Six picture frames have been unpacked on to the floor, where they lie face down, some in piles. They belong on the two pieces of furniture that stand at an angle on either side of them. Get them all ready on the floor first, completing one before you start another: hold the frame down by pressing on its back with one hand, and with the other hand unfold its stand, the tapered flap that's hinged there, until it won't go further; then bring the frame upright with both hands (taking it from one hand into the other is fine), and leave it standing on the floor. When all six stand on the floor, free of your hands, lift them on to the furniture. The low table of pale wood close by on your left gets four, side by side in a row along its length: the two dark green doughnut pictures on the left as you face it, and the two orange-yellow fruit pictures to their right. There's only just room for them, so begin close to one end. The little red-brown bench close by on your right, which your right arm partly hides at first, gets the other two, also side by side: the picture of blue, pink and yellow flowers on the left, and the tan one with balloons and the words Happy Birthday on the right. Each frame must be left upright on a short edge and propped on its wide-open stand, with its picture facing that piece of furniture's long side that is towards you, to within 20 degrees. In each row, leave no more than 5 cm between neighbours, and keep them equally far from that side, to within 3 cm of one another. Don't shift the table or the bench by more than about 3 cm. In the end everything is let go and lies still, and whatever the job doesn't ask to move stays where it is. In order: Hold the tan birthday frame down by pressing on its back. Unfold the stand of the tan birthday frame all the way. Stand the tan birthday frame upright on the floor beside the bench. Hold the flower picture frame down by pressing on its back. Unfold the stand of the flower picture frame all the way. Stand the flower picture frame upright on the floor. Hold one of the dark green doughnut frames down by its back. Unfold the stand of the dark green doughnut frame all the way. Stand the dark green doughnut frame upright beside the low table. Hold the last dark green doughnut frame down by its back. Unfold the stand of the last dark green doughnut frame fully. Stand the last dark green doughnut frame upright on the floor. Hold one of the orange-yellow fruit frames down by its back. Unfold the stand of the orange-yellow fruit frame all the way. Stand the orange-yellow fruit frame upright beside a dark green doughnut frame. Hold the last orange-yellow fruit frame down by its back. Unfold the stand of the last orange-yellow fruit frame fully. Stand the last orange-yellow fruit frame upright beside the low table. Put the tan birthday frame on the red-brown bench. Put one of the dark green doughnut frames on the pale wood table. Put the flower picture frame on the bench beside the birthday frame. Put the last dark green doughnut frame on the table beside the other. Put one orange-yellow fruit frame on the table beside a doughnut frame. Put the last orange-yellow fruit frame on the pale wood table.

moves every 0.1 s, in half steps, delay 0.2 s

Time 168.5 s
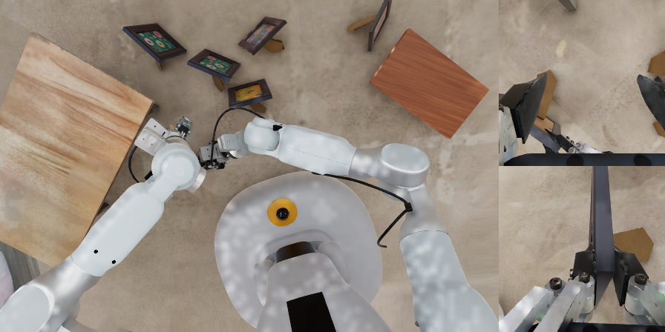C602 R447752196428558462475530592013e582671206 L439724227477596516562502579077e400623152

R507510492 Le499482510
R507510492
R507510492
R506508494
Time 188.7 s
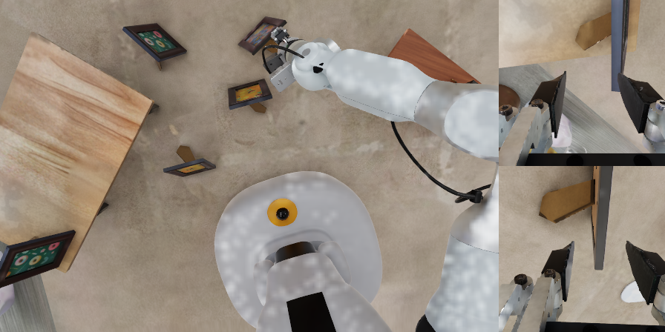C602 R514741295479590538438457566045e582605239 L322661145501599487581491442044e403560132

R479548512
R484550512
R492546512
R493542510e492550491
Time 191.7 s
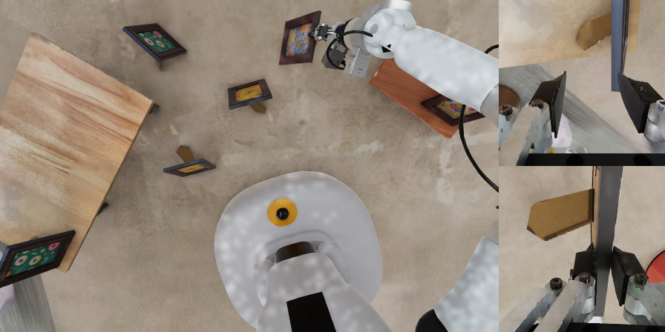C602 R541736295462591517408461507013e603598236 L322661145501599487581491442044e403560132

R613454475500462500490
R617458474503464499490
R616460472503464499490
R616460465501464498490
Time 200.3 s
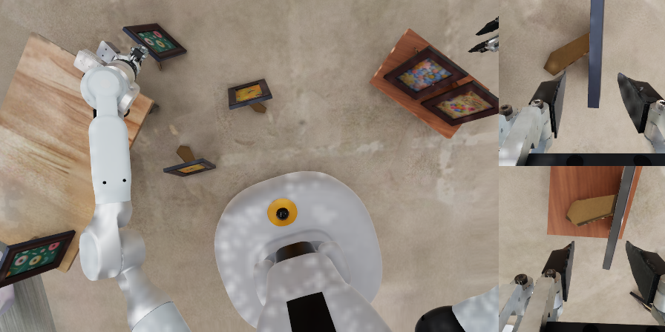C602 R634705284486597482459478411045e625583224 L414741283498593537562472573044e423651167

hold
L498506508508500502500
L496514513514498502500
L497534516516496501500
L497546522518496502500
L498552520510498501500
L499554516
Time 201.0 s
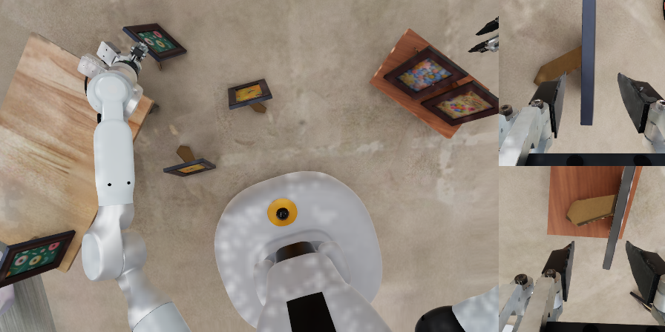C602 R634705284486597482459478411045e624583224 L412743287496588548561465571044e424653166

L496536513e525490539
L493522508
L491512501
L498506499
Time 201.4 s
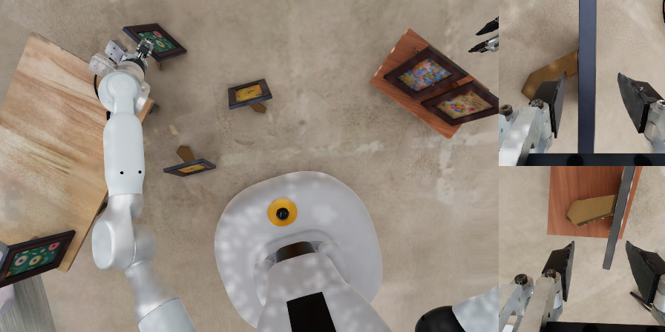C602 R634705284486597482459478411045e624583224 L413752291496587550561462570044e429654170

hold
hold
L500502500500500500460
L500502500500500500460
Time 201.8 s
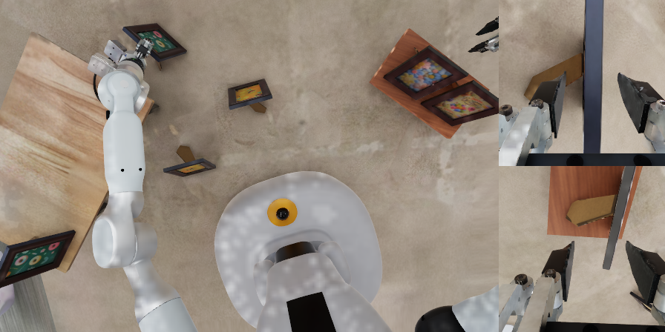C602 R634705284486597482459478411045e624583224 L412753291496587550561463570044e429653172

L500500500500500500465
L500498500500500500484
L502478494502502501487
L505458491504502499487
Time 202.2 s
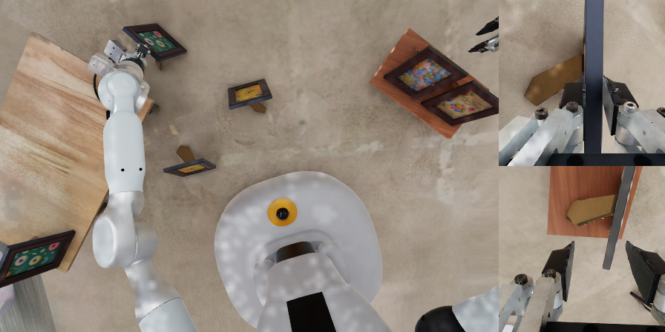C602 R634705284486597482459478411045e624583224 L412753291496587550561463570013e429653171

L517432486513502500487
L535416482519504500490
L548410473523506499490
L549408471523506499490
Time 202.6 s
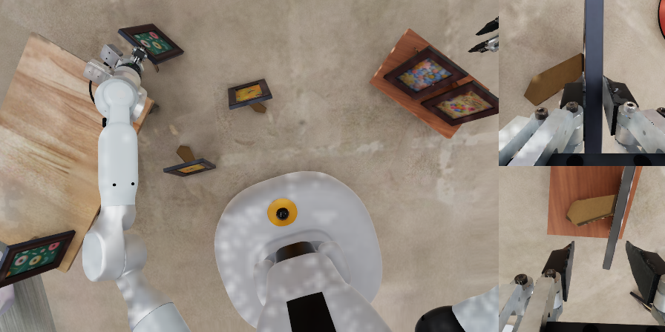C602 R634705284486597482460478411045e624583224 L412744287494584553562461568013e421653162

L555408459524508497490
L558406449528508498490
L563408434530508497490
L572408424530510497490
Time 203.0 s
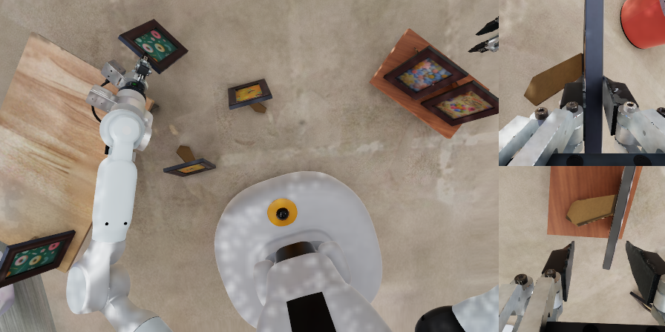C602 R634705284486597482460478411045e624583224 L420727279496575566564451559013e411653142

L572410418528510496490
L571410415527510496490
L566414410525512495490
L563418407521514494490
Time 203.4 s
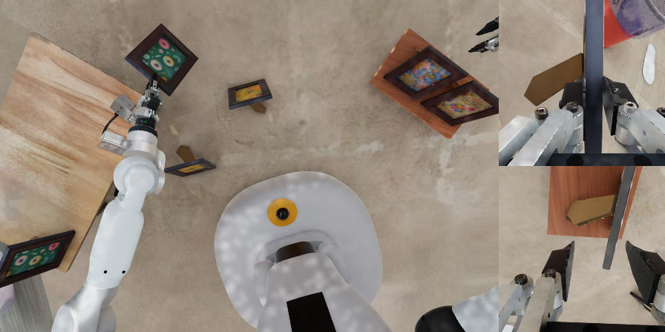C602 R634705284486597482460478411045e624583224 L431711263500560580565439545013e403646120

L559424401516512495490e482426412
L559424401516512497490e483412421
L556426396514516496490
L546428393509516497490
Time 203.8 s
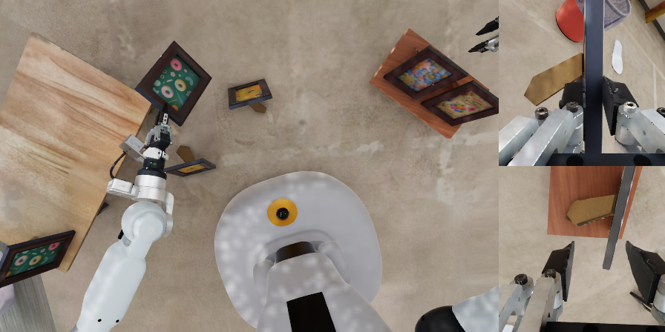C602 R634705284486597482460478411045e624583224 L441696244508548587566432531013e398631102

L535432389507518498490
L534434387504520499490
L518444384501522503490
L509446385499524502490
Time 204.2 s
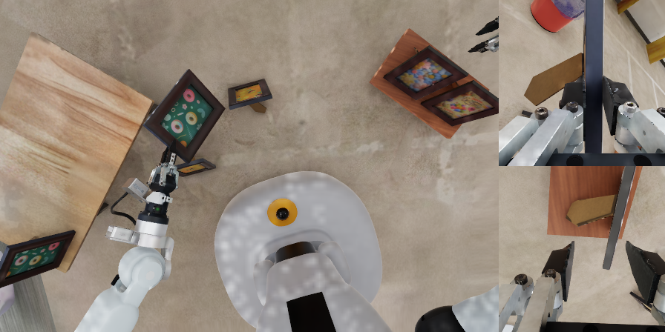C602 R634705284486597482460478411045e624583224 L449682222519541589568429518013e396600093

L487450389496524505490
L474452391496524507490e577338522
L452456399494526511490e582366520
L436466402491528514490
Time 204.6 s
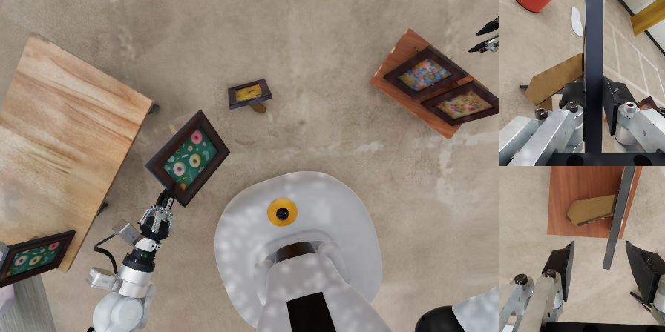C602 R634705284486597482460478411045e624583224 L449670199535542584571430505013e406563094

L409468415492530518490
L396472423490532520490
L381480437490532526490
L374484448489532528490
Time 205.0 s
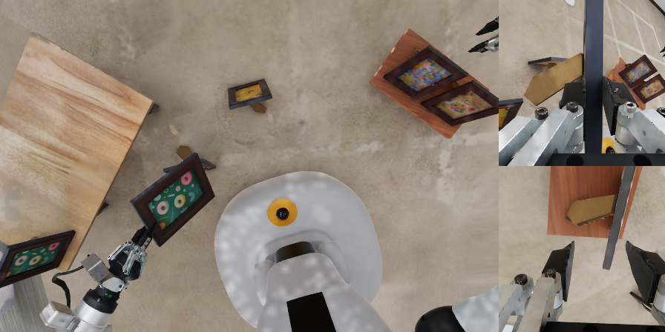C602 R634705284486597482460478411045e624583224 L437662179549550571577436492013e419543097

L370490461489532528490
L365496470488532530490
L364504480487532534490
L364508486487532536490e469524518
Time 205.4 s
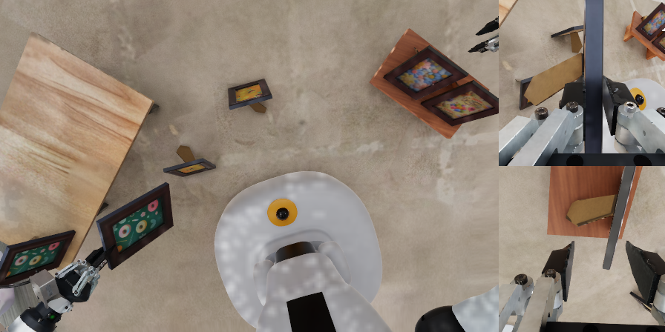C602 R634705284486597482460478411045e624583224 L413660168554565553584450478013e421540101

L376518494487532536490e469528518
L386524504489528536490
L407530508492524533490
L422536507493520529490
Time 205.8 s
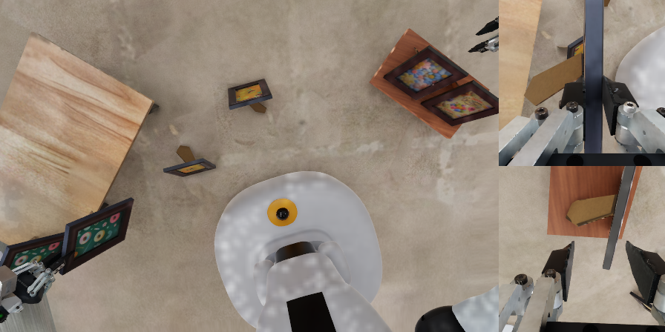C602 R634705284486597482460478411045e624583224 L387664164545583533587468462013e415544106

L452530506493514521490
L471520506496510513490
L488506505498506506490
L494500505
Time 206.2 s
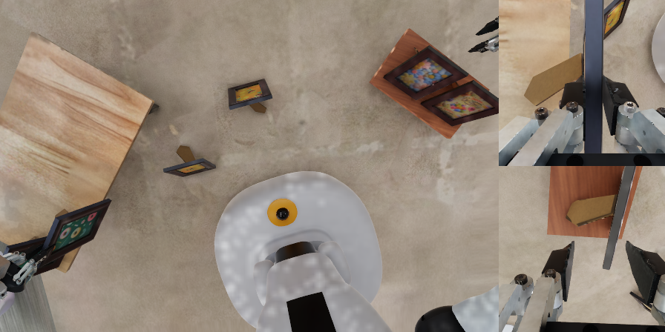C602 R634705284486597482460478411045e624583224 L374670165533592524586482452013e412547112

L499498504
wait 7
L490502505
L481504509
L459512516
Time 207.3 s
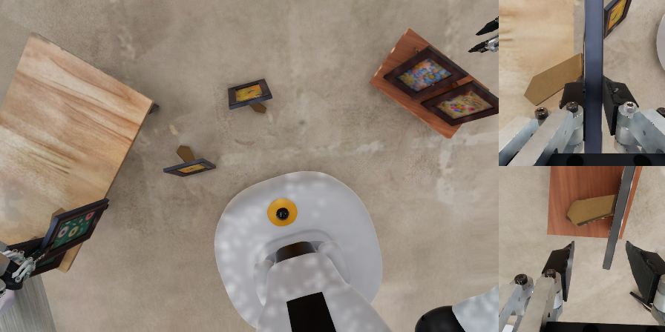C602 R634705284486597482460478411045e624583224 L373670165532592522585483451013e411548114

L445518522
L443526520
L452530512
L470528503
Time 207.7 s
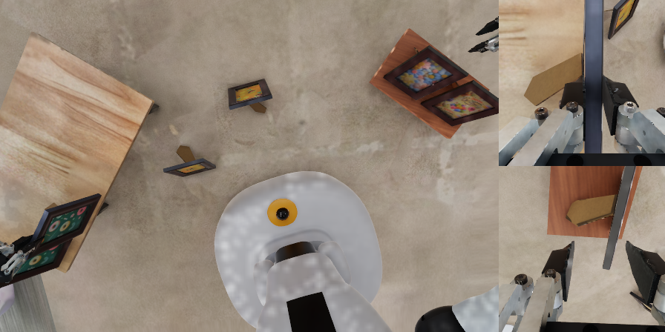C602 R634705284486597482460478411045e624583224 L365673169532592523585482451013e407553116

L484524499
L497518497
L502514494
L504510495
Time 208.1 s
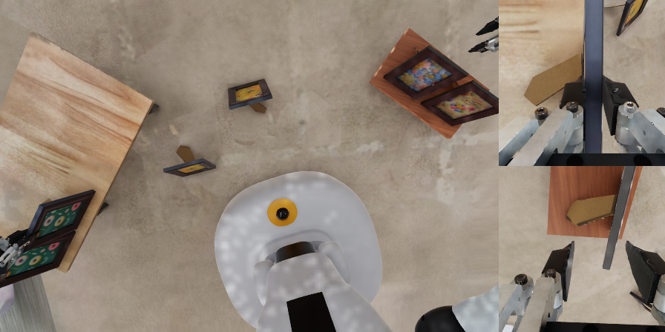C602 R634705284486597482460478411045e624583224 L359678170532592523586483451013e403560118

L504512493
L504510493
L504510495
L504510495
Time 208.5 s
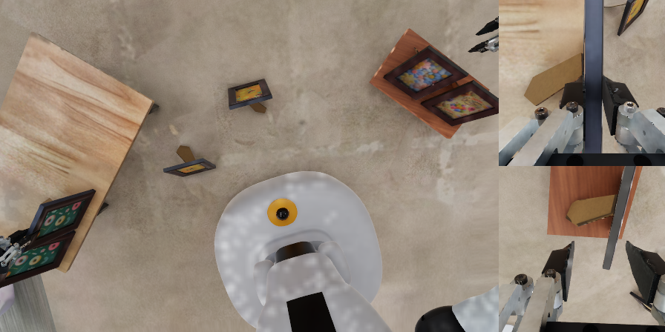C602 R634705284486597482460478411045e624583224 L359679169531592523585483451013e402560118

L504510495
L504510495
L504510495
L504510495
L504510495
L504510495
L504510495
L504510495
L504510495
L504510495
L499510497501498498533
L496510499501498498533
L488506505500500500528
L481498513499500502511
L479500512
L477502512
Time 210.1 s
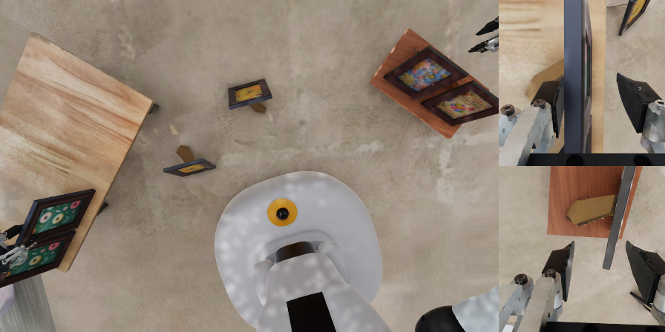C602 R634705284486597482460478411045e624583224 L358680170531592523586483451043e401562118

L477500512
L477498512
L476474511
L474452509
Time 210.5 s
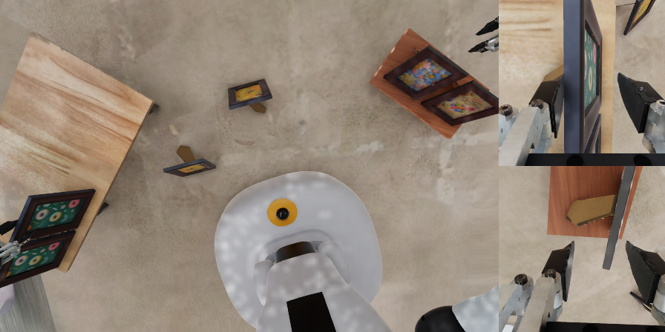C602 R634705284486597482460478411045e624583224 L354680172531592523586483451044e400565121

L470430503501502503500
L471418499
L492444460499504502500
L514478423497506501500
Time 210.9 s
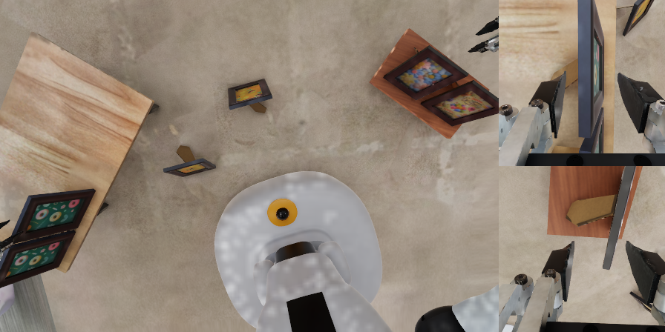C602 R634705284486597482460478411045e624583224 L350670173532592522585483450044e400564121

L541510391496506499500
L549520385496508501500
L557528386496508499500
L562532390496508499500e529466455
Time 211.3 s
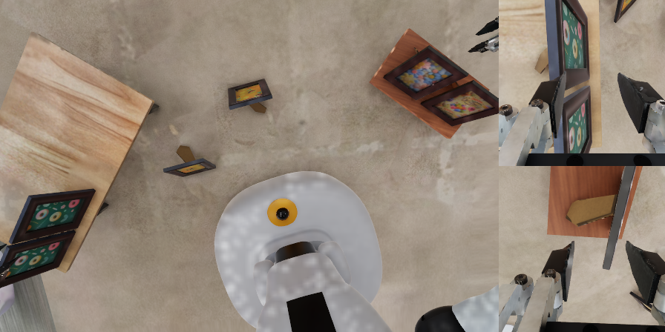C602 R634705284486597482460478411045e624583224 L352667157531593520583484447044e404558113

L571548401494510498500
L578558413494510498500
L586568427496512499500
L590572434494512498500
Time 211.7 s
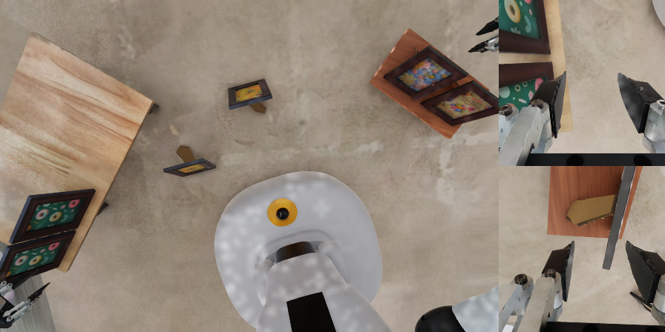C602 R634705284486597482460478411045e624583224 L364675137531594515579483441044e409551106

L597576451494512498500
L599580464494512498500e499506483
L605580481494512498500e493514483
L608582498497514497500
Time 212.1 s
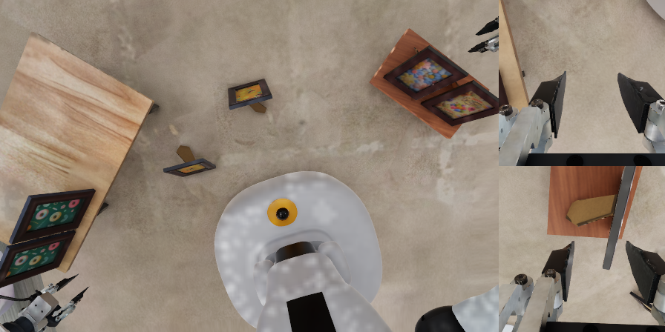C602 R634705284486597482460478411045e624583224 L380690125531595508574482435044e411549105

L610578512497516497500
L610576522494516498500
L607570540494516498500
L607566553497516497500
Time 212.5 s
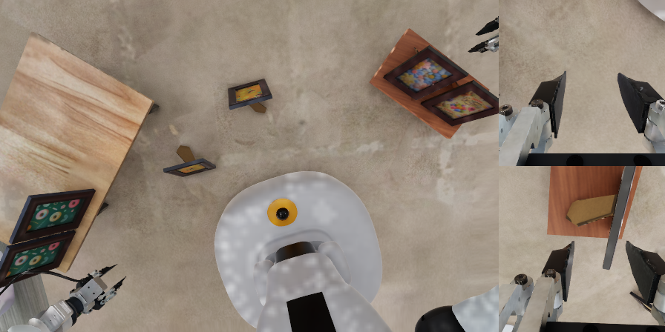C602 R634705284486597482460478411045e624583224 L400707124530595501567480429044e408554104

L601560565496518499500
L599556573496518499500
L587544582497518497500
L573536580497518497500
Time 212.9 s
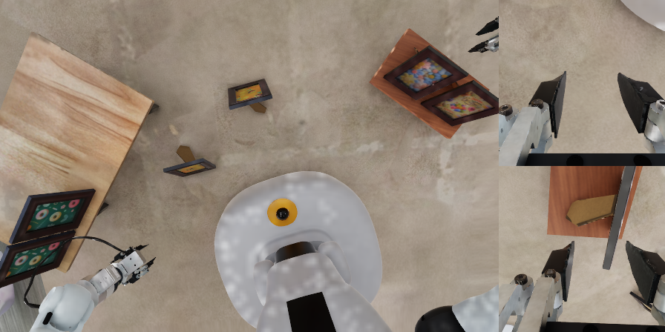C602 R634705284486597482460478411045e624583224 L418721134529596493559476423044e401568103

L552528581500514500500
L541522576500512500500
L529518574500510500500
L528516576501508498500
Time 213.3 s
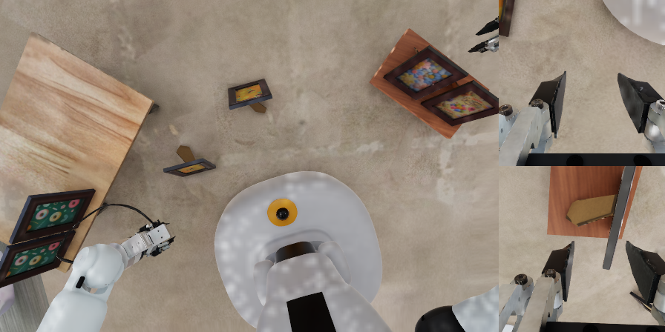C602 R634705284486597482460478411045e624583224 L432728148527595485549473417044e396595097

L519512586500508500500e528654524
L513514586497510501500
L506516588497512501500
L501516589497514501500e503562595
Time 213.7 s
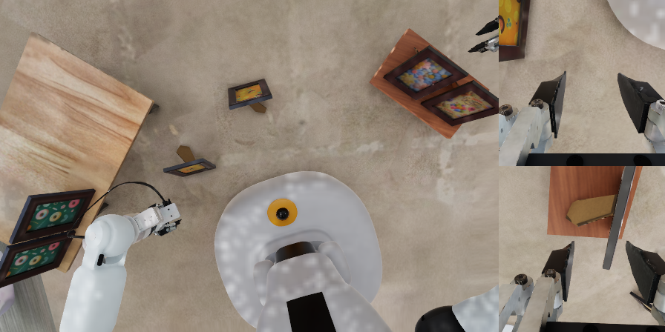C602 R634705284486597482460478411045e624583224 L436732162525595480542471414044e400630093

L489516593496514501500e489520614
L477516593493514502500
L466518594492514504500
L464518594495514503500
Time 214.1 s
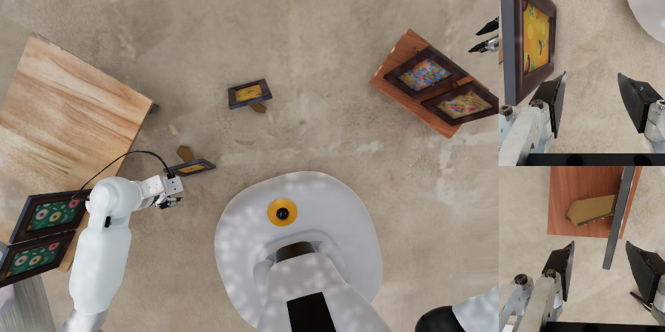C602 R634705284486597482460478411045e624583224 L436735180523594475533469411044e401642112

L468512568497508503500
L476508543497504503500
L486506517e499486531
L496502505e498488514
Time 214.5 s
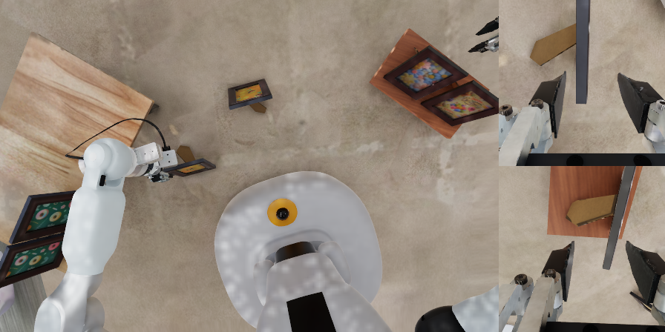C602 R634705284486597482460478411045e624583224 L431738196519594471526467409044e401641132

L496500499
hold
hold
hold
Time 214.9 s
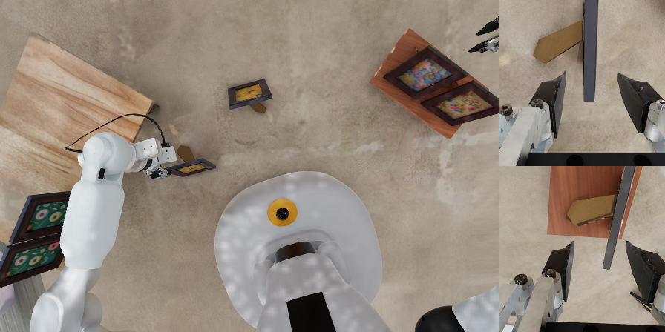C602 R634705284486597482460478411045e624583224 L430738198519594470525466409044e401640136

L503508497
L509518497
L520538490
L526552485498498499500e502500513
L521554479e500494515
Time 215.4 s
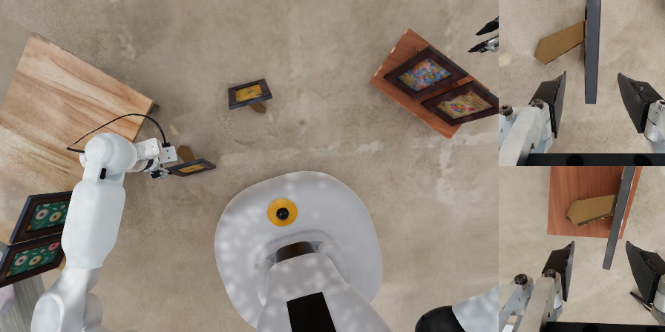C602 R634705284486597482460478411045e624583224 L431741198519594471526467409044e401640136

L509548480
L506534487
L507524490
L506512495
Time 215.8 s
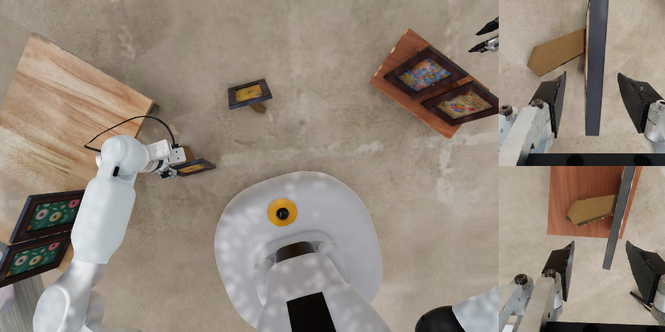C602 R634705284486597482460478411045e624583224 L435750195519594470527466410044e402641138

L503506497e498490508
Le496490507
hold
hold
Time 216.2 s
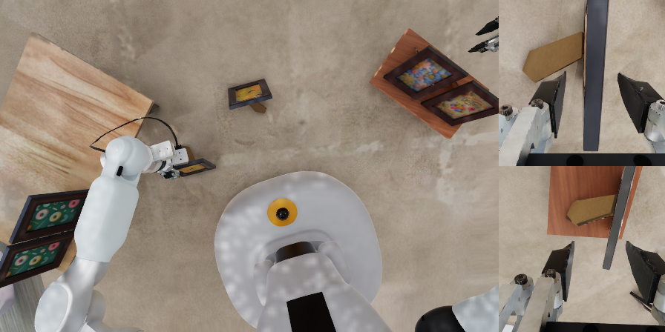C602 R634705284486597482460478411045e624583224 L436753194520593470527466410044e402641138

hold
hold
hold
L500500500500500500460
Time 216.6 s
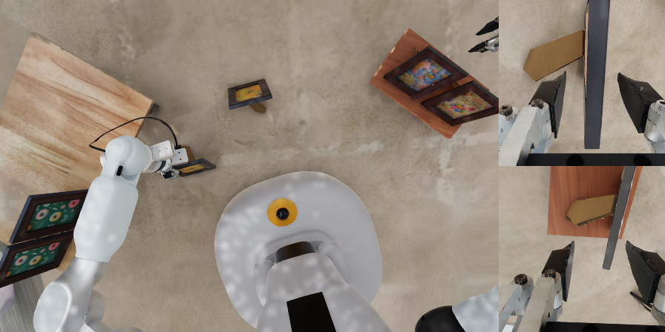C602 R634705284486597482460478411045e624583224 L435753194519594470527466410044e402641138

L499500502500500500460
L499500502500500500465
L501498503500500500484
L501476503500500500487e489472507
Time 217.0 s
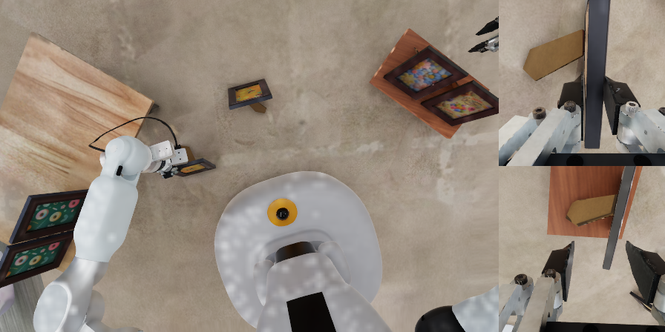C602 R634705284486597482460478411045e624583224 L435753194519593470527466410014e402640138

L501456503500498500487e482458505
L498416508500496500487
L500390506498494499490
L501374511499490497490
